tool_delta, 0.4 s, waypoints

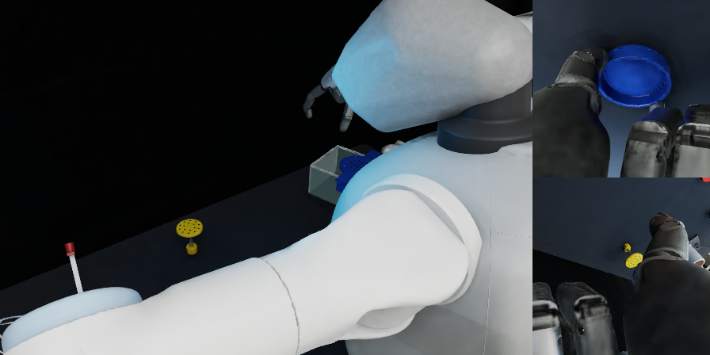R 149 497 993, -4 98 -19, 54 -13 -83, 95, tips -67 -39 198, -70 -150 199, -27 -76 98, -7 -80 92, 11 -87 83. L -161 780 513, 0 100 0, -47 0 88, 60, tips -55 62 200, -56 136 200, -22 76 100, -3 78 94, 16 85 83. Camera 797, 0 55 84, 100 0 0

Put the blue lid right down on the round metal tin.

R501501499500500500500t500500500 L499502466500500500485t500500500i500499500
